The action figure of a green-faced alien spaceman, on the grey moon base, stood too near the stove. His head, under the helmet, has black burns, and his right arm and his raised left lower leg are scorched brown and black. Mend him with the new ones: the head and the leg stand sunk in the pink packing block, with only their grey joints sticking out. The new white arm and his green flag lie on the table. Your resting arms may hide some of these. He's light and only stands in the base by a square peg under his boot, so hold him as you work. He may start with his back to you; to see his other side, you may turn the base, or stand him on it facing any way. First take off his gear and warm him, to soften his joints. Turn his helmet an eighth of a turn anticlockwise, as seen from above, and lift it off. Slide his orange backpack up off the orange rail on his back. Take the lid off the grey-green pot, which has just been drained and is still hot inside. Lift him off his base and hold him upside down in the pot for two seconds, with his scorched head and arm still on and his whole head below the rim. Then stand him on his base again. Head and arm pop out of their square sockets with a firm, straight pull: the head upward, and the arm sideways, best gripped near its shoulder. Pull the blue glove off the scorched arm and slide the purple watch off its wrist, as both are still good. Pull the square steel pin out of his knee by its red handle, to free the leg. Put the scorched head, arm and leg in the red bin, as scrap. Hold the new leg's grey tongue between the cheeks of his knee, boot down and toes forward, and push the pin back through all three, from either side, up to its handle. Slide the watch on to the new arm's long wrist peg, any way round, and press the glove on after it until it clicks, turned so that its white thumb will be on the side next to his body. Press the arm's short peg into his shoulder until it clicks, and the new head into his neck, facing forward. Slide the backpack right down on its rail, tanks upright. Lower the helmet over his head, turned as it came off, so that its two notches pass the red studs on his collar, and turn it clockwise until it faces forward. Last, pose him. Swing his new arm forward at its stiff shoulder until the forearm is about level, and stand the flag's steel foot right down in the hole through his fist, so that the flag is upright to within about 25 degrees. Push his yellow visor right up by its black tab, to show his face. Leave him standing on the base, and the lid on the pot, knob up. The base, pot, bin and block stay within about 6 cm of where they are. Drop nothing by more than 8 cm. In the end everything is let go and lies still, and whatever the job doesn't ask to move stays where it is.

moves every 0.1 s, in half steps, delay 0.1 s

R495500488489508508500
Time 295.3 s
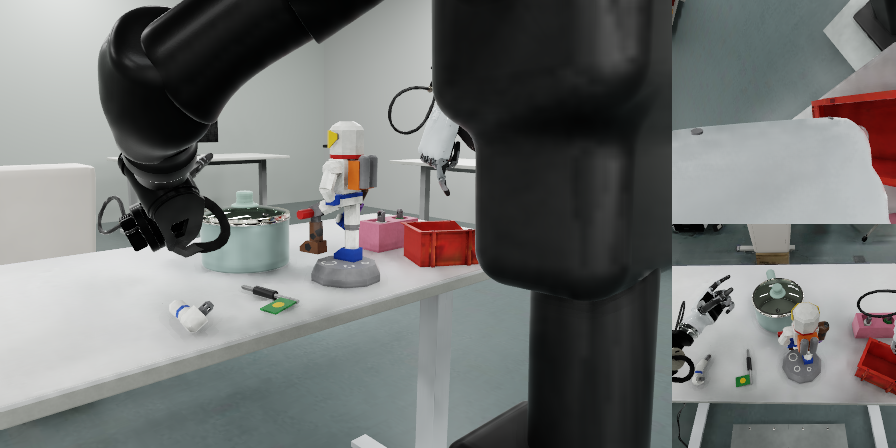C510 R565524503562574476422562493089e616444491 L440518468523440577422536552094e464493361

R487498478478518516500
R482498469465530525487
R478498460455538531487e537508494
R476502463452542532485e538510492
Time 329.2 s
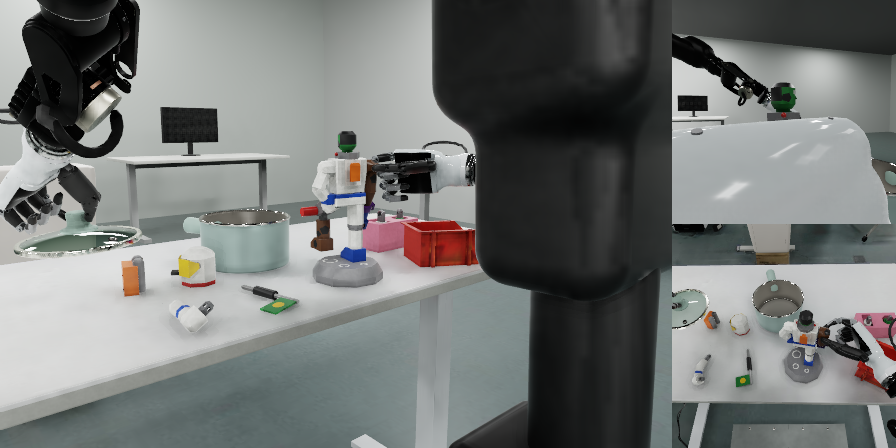C510 R514518475416466458455500589025e631496476 L406535436521560577403503524031e454460351

L453578408494478504490
L468568425494482504490
L482558443495486502490
L493548474497494501490
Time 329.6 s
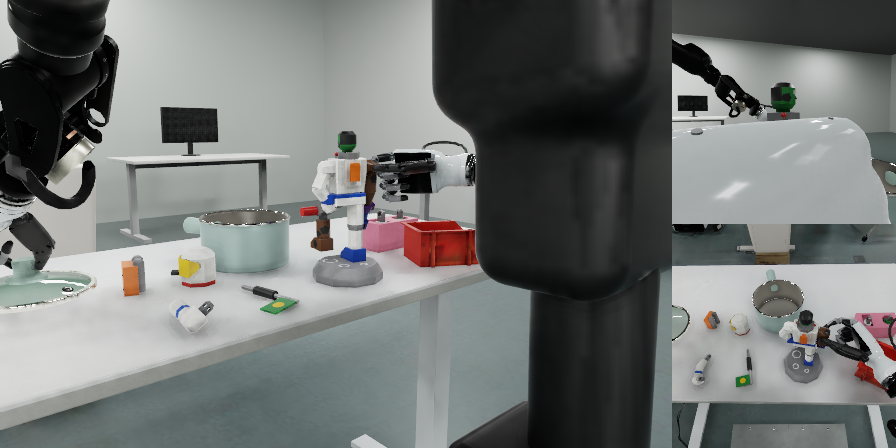C510 R514518475416466458455500589025e631496476 L397547420508563577401501510031e455466349

L499546488
L504534500
L504524497
L501512498
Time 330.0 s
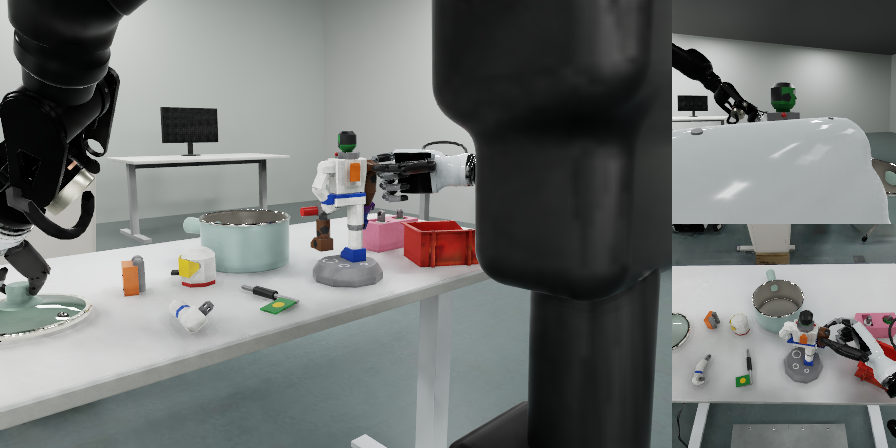C510 R514518475416466458455500589025e631496476 L396555418507564577400500509031e455470350

L501508498
L503506499
L503506499
L504504497
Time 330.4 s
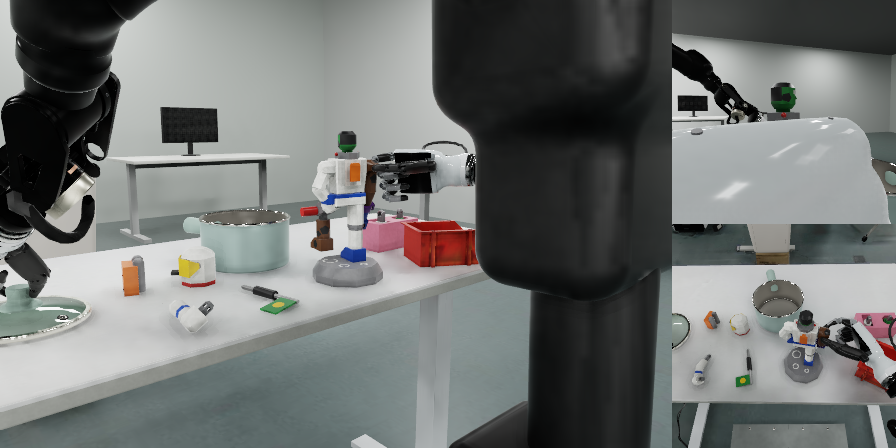C510 R514518475416466458455500589025e631496476 L396555418507564577400500508031e456471351

L502504496
L502506496
L502506496
L502504496
L502504496
L502504496
L502504496
L502504496
R500500500500500500527 L502504496500500500526
R500500500500500500527 L501504498500500500526
R500500500500500500519 L501502498500500500520
R500500500500500500506 L502504496498500499506
L502504496
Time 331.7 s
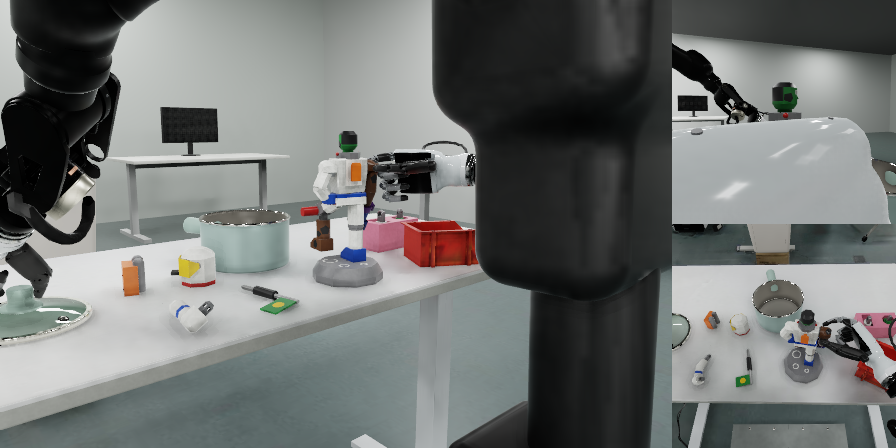C510 R514518475416466458455500589042e631496476 L396555418507563577400500509047e456471350

L502504496
L503504499
L504504497
R502500501 L503502499
R516506508 L501492485
R528512515e534508473 L498482472
R533518519e537510467 L499476470
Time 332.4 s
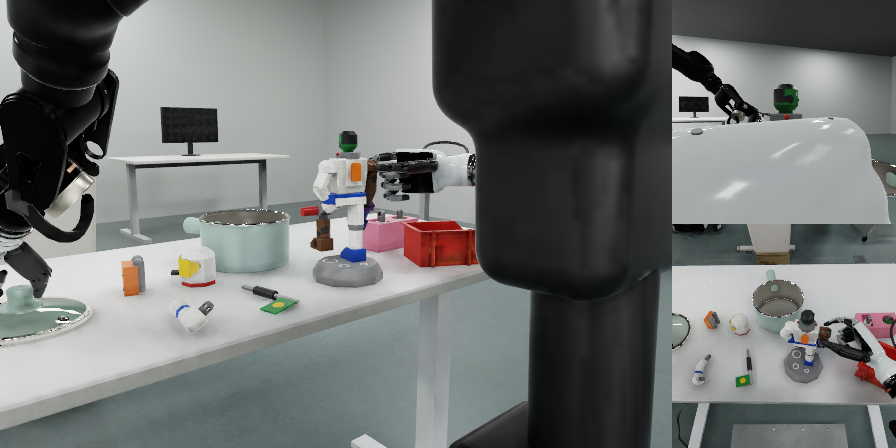C510 R516517476417465457455499589042e632496475 L396554416507564577400500508047e456470349

R534530508496502495500 L505474478501502498500
R520514506 L526472498507510495500
R509506505 L545470514513516491500
Re508512484 L573462533521524486500
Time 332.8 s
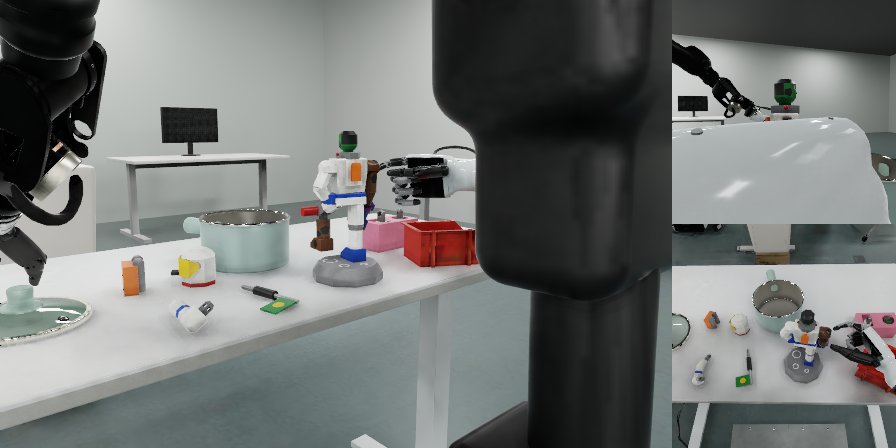C510 R520520478416466458456500590042e637497471 L400548414512561579401503513047e456465343

Re508514480 L589452541526530484500
R503510495 L599452544527532482496
R501506498 L602458543527532482500
L604466547525532481500
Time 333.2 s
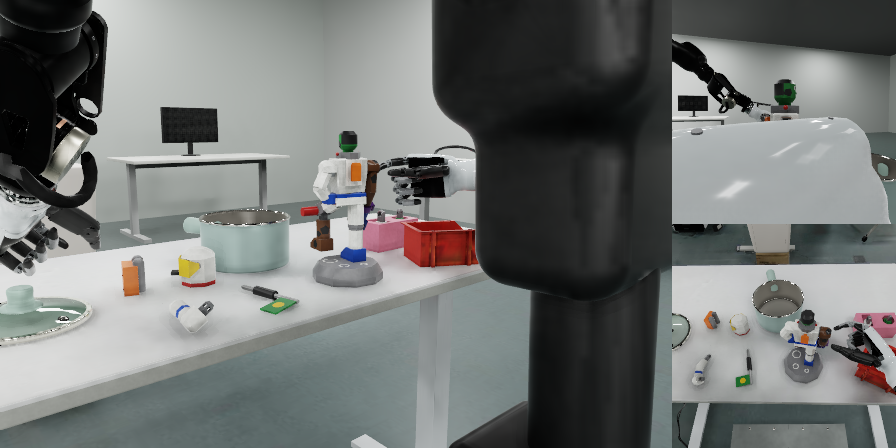C510 R521520478416466458456500590043e638499469 L418538423536542583407509535047e456462338

L605472549525530481500
Re505512482 L608480553524530483500
Re506514480 L613488556523530482500
R501508494 L614492558523530482495
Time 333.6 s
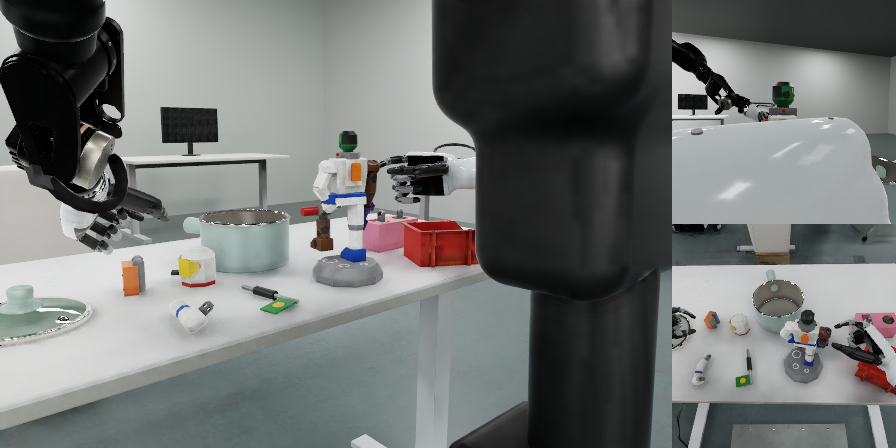C510 R521519479416466458456499590043e638500468 L439532434557522579418510556047e456464339

L613496560523530482495
L612502562522528484500
L612504562521526486500e509568540
Re503508486 L612506562521526486500e516576544
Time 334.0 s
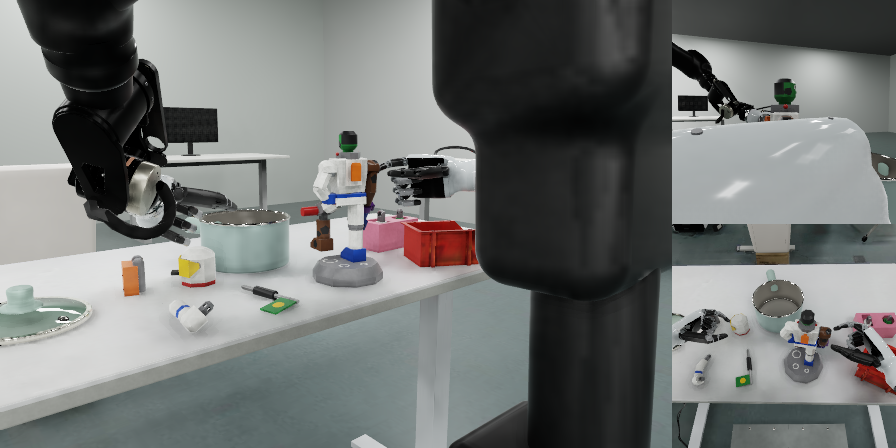C510 R521520478416466458456500590043e639501466 L461530446574502568433507573044e456472347

Re503510486 L610510561520526483500
R500504496 L603510557519524485500
L594510553517522489500
L569510537511516492500e530556533
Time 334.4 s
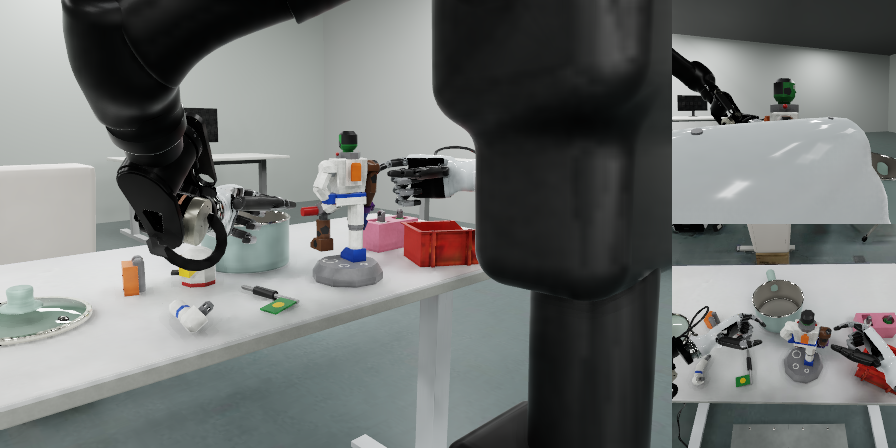C510 R521520478416466458456500590043e639502465 L484531459585485551448500586044e461486358

L548506525506510492500e528546516
L520506510503502495500
L510506503
L503504499
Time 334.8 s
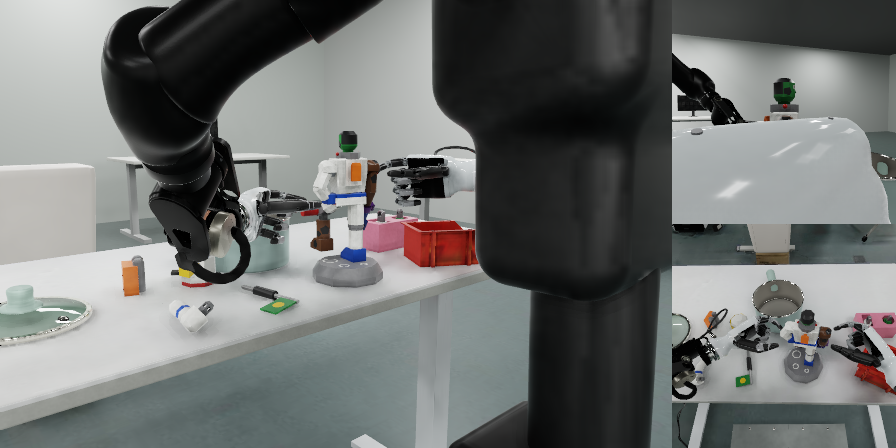C510 R521520478416466458456500590043e639502465 L489531463586481547452499588044e464492362

L503504499
L504504500
L505504498
L504504497
L503504499
L503502499
L503502499
L503502499
L503502499
L503502499
L513500505497498501500
L525498508
L529494513
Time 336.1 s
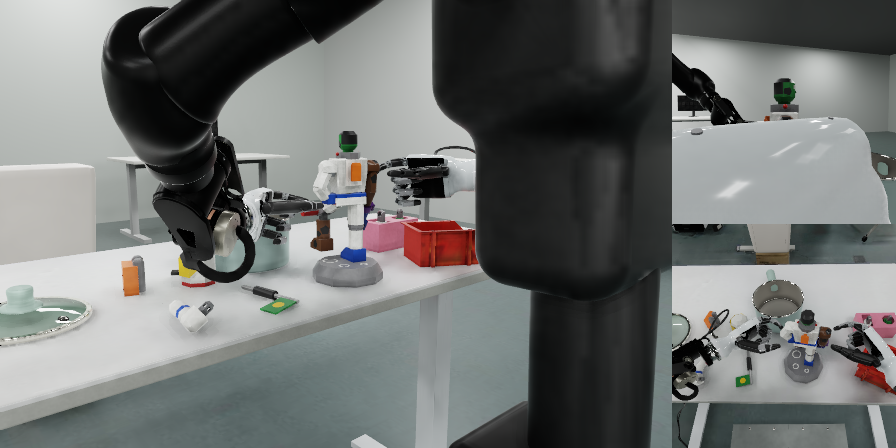C510 R521520478416466458456500590043e639502465 L492531464586482548451500587044e464493362

L528494515498498499500
L528494515e512518495
L523492512e513520493
L511498505501500498460
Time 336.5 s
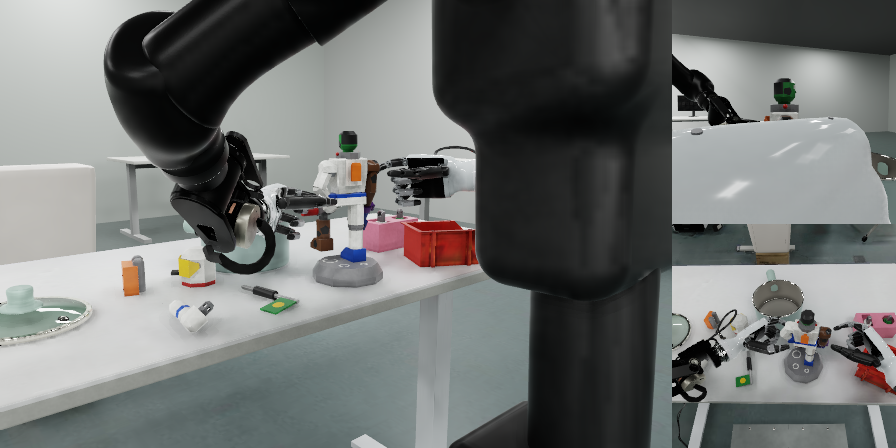C510 R521520478416466458456500590043e639502465 L497530466585482549451500587044e465494361

L505500503500500500460
L502502501500500500485
L502502501500500500484
L503502499500500500484
L501502498
L500502500
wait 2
L503500499
L503498499
L500490500
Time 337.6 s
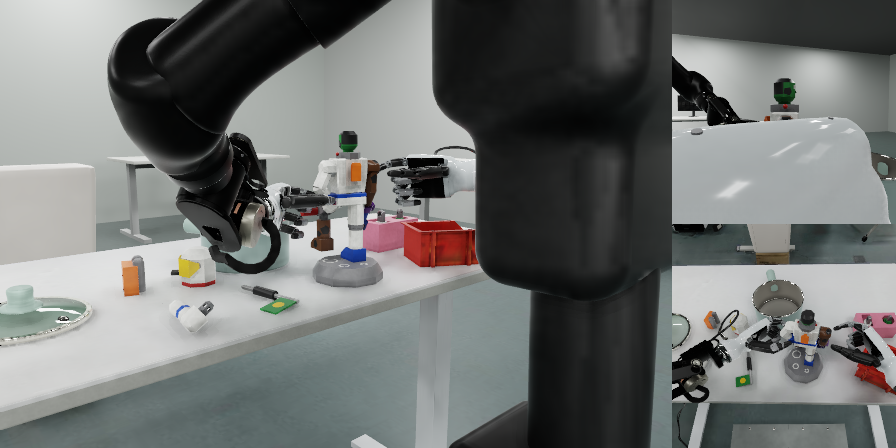C510 R521520478416466458456500590043e639502465 L497530466585482549451500587019e466495361

L500482500
L500468500e495496484
L499456502e494494481
L500458500
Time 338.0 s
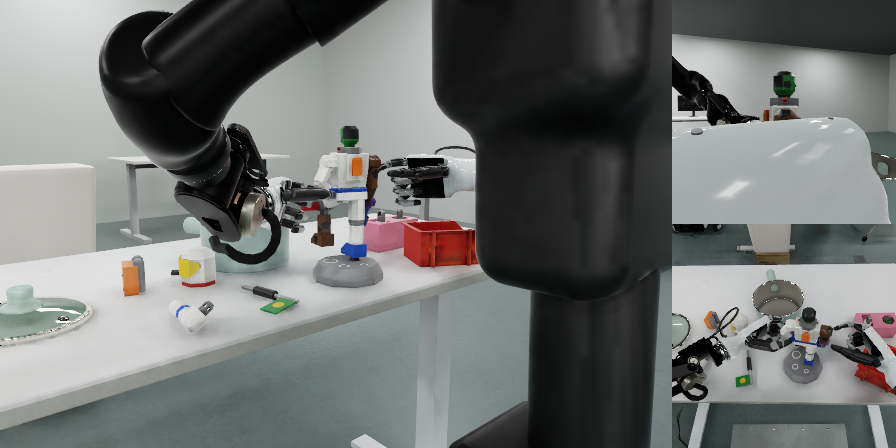C510 R521520478416466458456500590043e639502465 L497525466586483549451501587019e465494359

L500462500
L499474502
L496484503
L499492502
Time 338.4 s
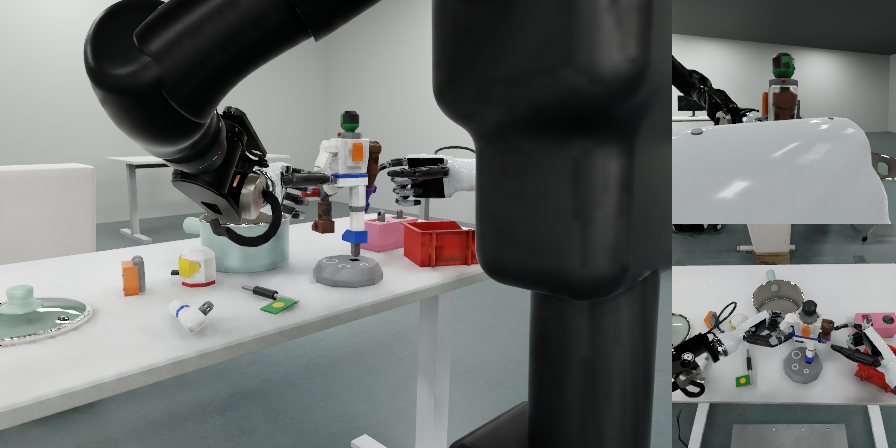C510 R521520478416466458456500590043e639502465 L498522466586482549451501587019e464492357

L499492502
L499492502
L496492503
L498492504
L499494502
L499496502
L499496502
L499496502
L499496502
L499496502
L499496502
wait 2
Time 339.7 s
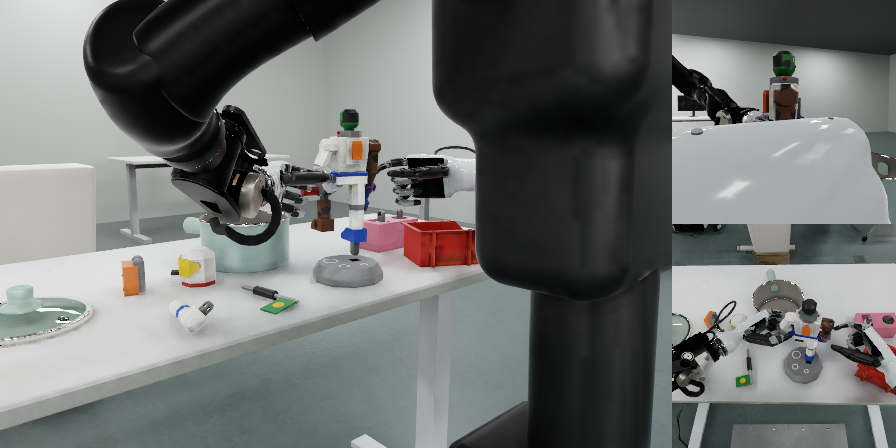C510 R521520478416466458456500590043e639502465 L497521466586482549451501587019e464492357

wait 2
L490496502499490484490
L481492506498478470490
L475492505496466451490
L471490508496460437490
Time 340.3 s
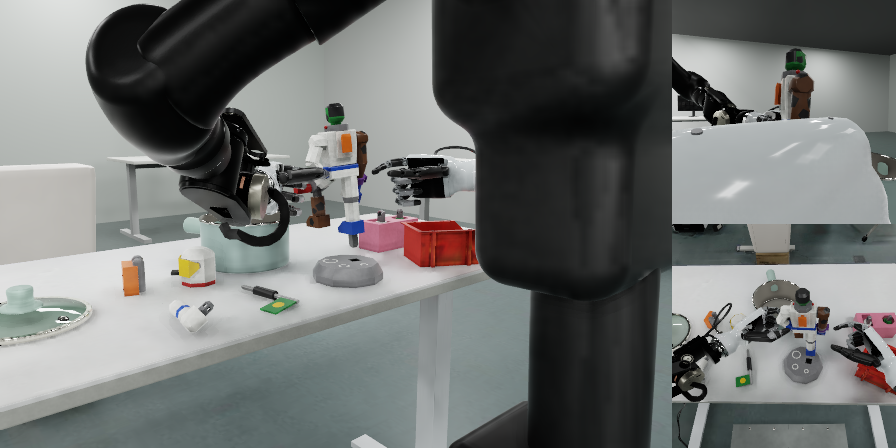C510 R521520478416466458456500590043e639502465 L493518468572466561439512578019e467496355

L470492510495462430490
L472490510494464427490
L472488510495468426490
L474488511495472426490
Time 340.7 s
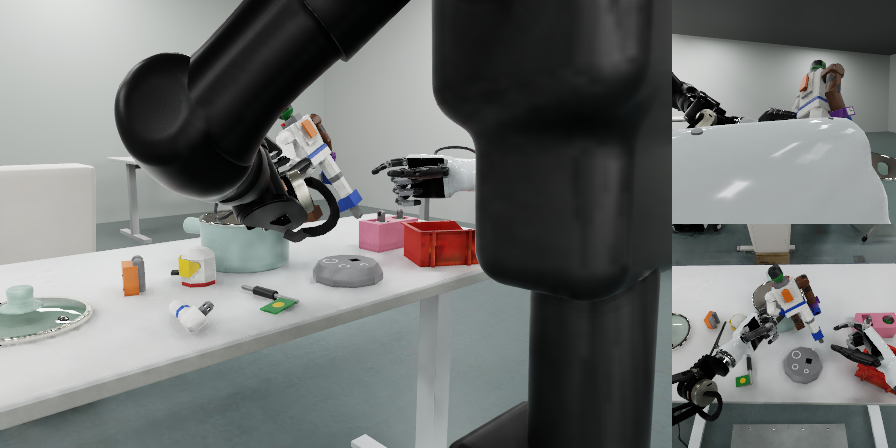C510 R521520478416466458456500590043e639502465 L485516470533444576434544561019e473504352

L473490513495474426490
L475488514498476425490
L477488515502480422490
L478488516502482422490
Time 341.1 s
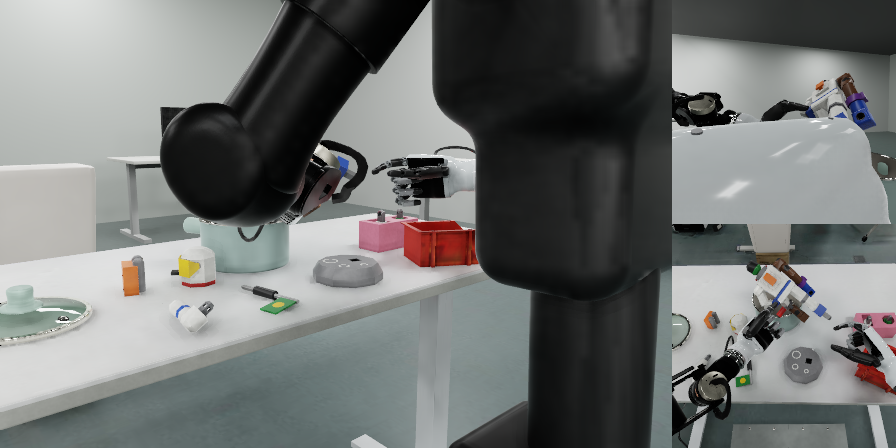C510 R521520478416466458456500590043e639502465 L478515473485442580457577548019e481511353

L477490518502486422490
L479488519504488421490
L477490519509490421490e516506531
L480490521511492420490e504500531
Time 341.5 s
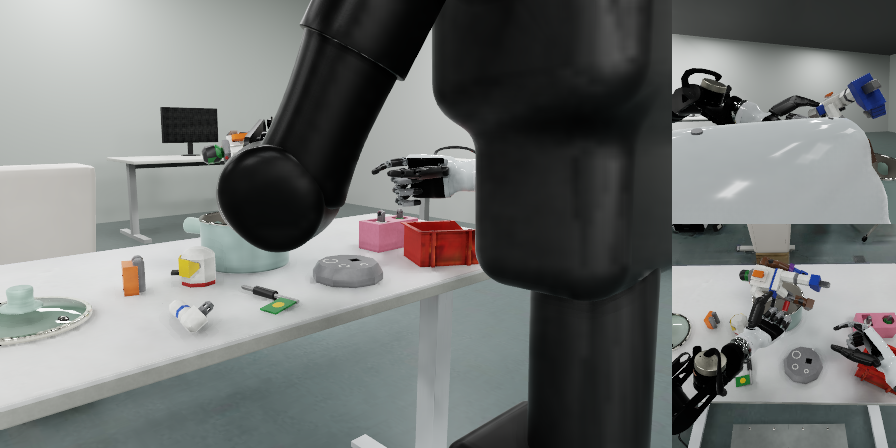C510 R521520478416466458456500590043e639502465 L473514477447462576502589546019e490516358

L475490523511492425490
L475492523512494423490
L478496525515496422490e505496530
L478494525519496422490e492492525
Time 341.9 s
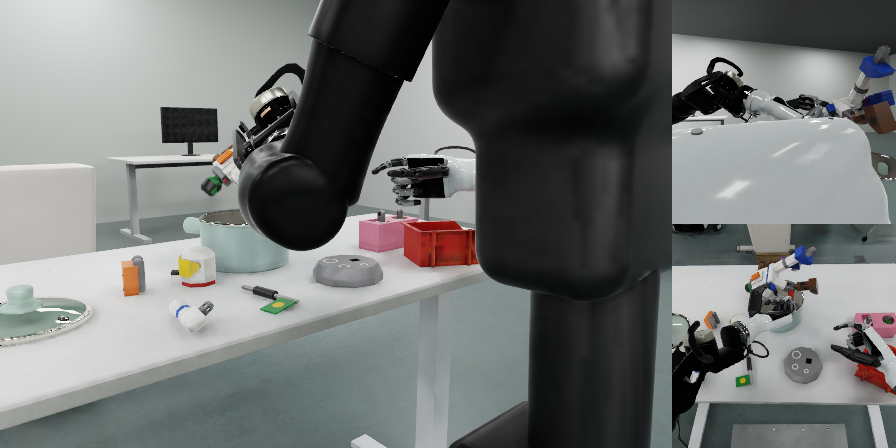C510 R521520478416466458456500590043e639502465 L468514481430493571547570554019e492516365

L477494524520498425490
L475496523522498426490
L481496524525498430490
L482498522524498431490e484488514
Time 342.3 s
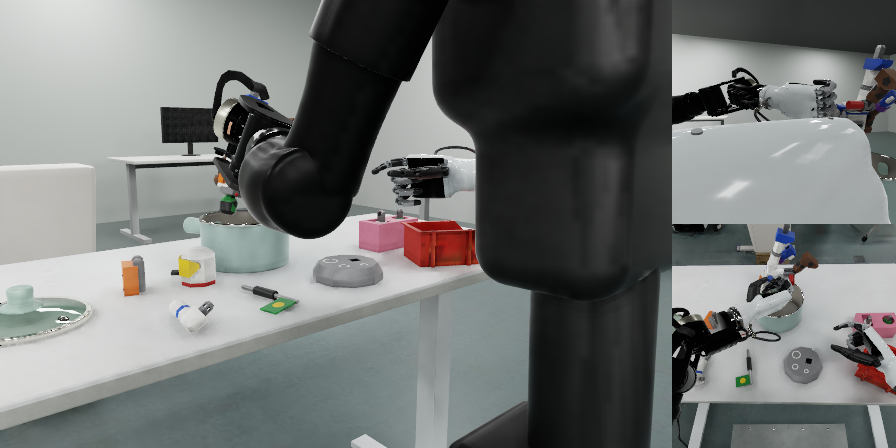C510 R521520478416466458456500590043e639502465 L463513486432522570573527562019e492515370

L490514515517500455490e471486499
L490528506506500483490
L499554502
L502564501
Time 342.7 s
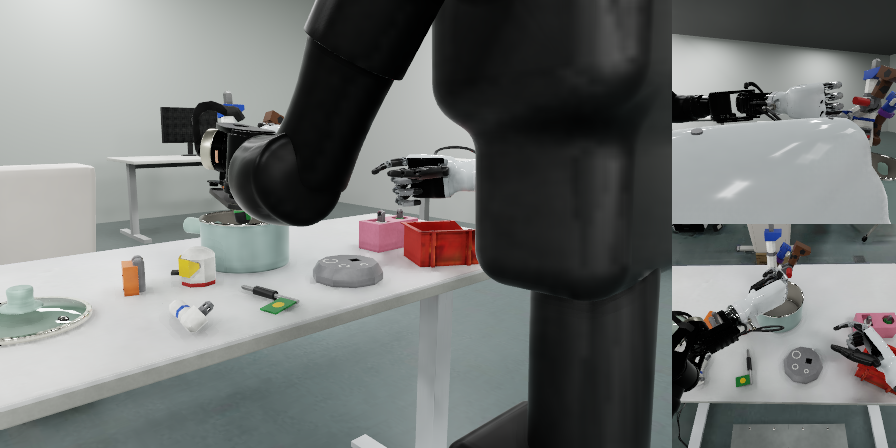C510 R521520478416466458456500590043e639502465 L460518488439533573577500564019e490513371

L504568500e478490495
L502562501e472486497
L498536499
L498514499
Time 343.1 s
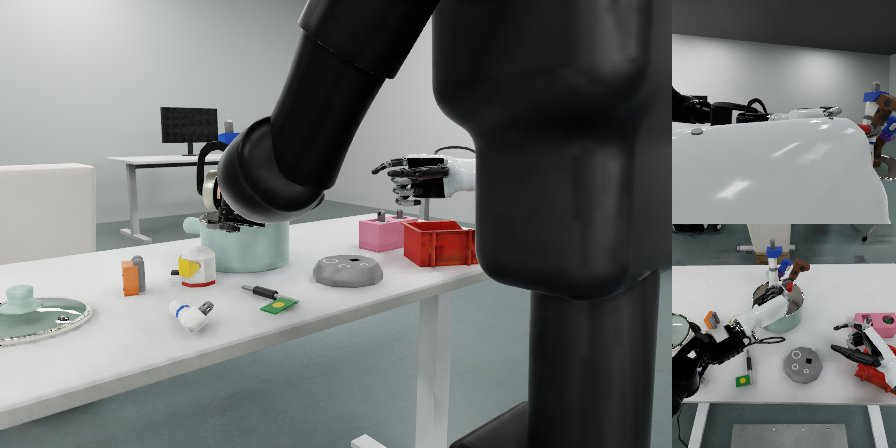C510 R521520478416466458456500590043e639502465 L461531488440533573577499564019e487512371

hold
Le487494498
L502496501e487494498
hold
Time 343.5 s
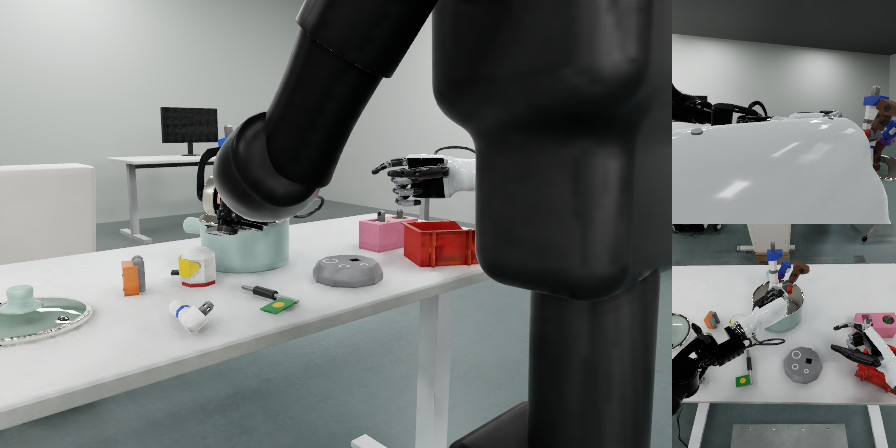C510 R521520478416466458456500590043e639502465 L461532488440533573577500564019e486512371

hold
L500496500
L500496500
hold
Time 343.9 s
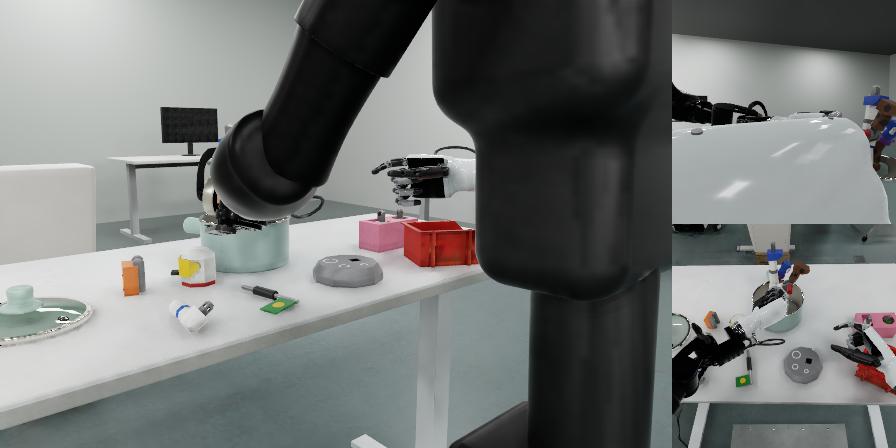C510 R521520478416466458456500590043e639502465 L461532488440533573577500564019e486511371

hold
hold
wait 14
L500484500
L500470500
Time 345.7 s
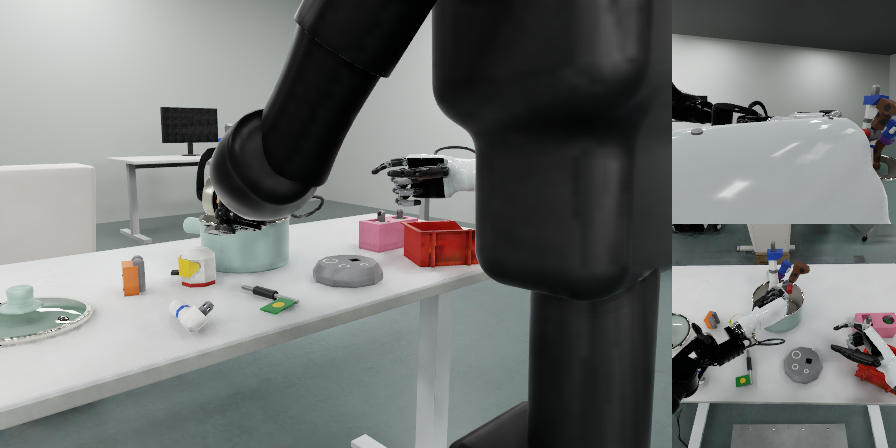C510 R521520478416466458456500590043e639502465 L461531488440533573577500564019e485511371

L500444500
L499432497e469484482
L501424498e462478483
L501430498
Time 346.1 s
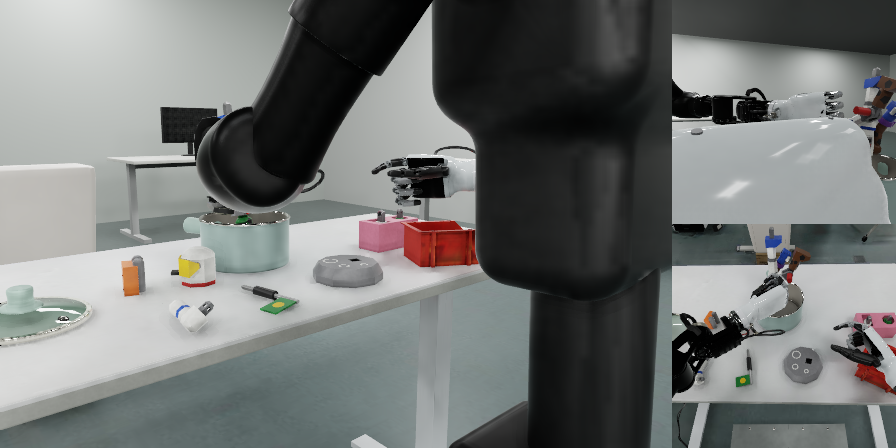C510 R521520478416466458456500590043e639502465 L461520488440533573577499564019e482510368

L505454489493502528490
L508474480486502554490
L517494475481502569490
L522498475481502573490
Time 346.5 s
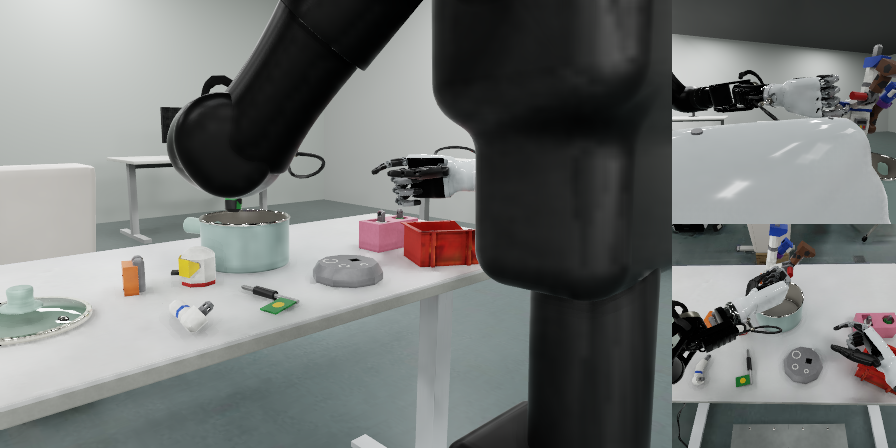C510 R521520478416466458456500590043e639502465 L462511486433521571574524563019e477506365

L525500477482502574490
L525500477484502575490
L527500478487502574490
L526500480489504575490
